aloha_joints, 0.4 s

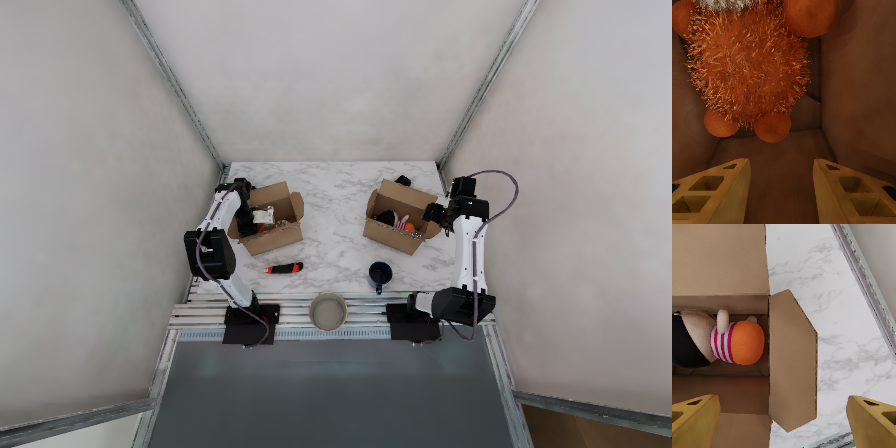R joints -13 74 82 -74 2 11, 270 -376 243, 38 -12 -92, -42 -91 -5, 74. L joints 4 101 81 -74 0 81, 302 321 112, -7 -1 -100, -97 -22 7, 35. Camera -157 1 984, 49 -1 -87, -1 -100 1
[0.074, 1.760, 1.411, -1.291, -0.001, 1.417, 0.38, -0.224, 1.296, 1.428, -1.292, 0.033, 0.195, 0.80]

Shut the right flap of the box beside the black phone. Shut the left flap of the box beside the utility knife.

[0.087, 1.753, 1.732, -1.574, 0.028, 1.432, 0.38, -0.224, 1.296, 1.428, -1.291, 0.033, 0.195, 0.80]
